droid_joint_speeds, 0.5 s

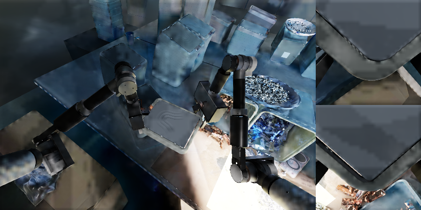R joints 139 -101 -89 -83 -1 133 -97, 558 -190 184, -2 13 -99, 97 23 1, 73. L joints -131 -96 148 -99 -36 118 2, 525 80 188, 3 -7 -100, -97 -25 -2, 69. Torso joints 551. Base. Head 0 48. Camera 146 0 741, 67 0 -75, 0 -100 1

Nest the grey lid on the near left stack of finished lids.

[0.11, -0.10, -0.03, 0.35, 0.07, -0.34, 0.50, 0.13, -0.26, 0.13, -0.17, 0.46, -0.08, -0.20, 0.78, 0.16, 0.000, 0.000, 0.000, 0.000, 0.00, 0.00]
